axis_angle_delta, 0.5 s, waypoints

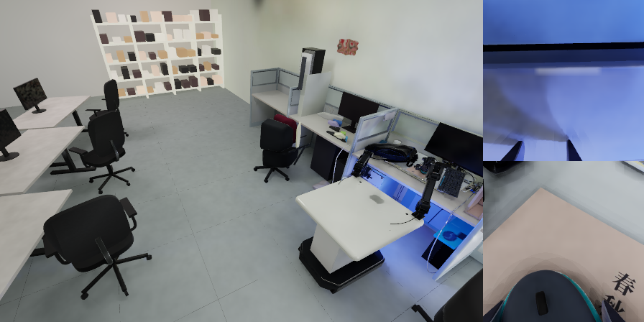R 588 19 399, 69 39 -62, 56 -82 10, 68. L 458 430 83, 89 -3 -45, -2 -100 3, 32. Camera -1858 -800 1719, 38 74 -55, 89 -45 0

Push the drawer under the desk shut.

right position: -0.1 0.3 -0.6; rotation: 0.17 0.56 0.81 1.3; gripper: 8.7
left position: -4.4 0.1 0.8; rotation: 0.89 -0.41 0.18 0.8; gripper: 3.2
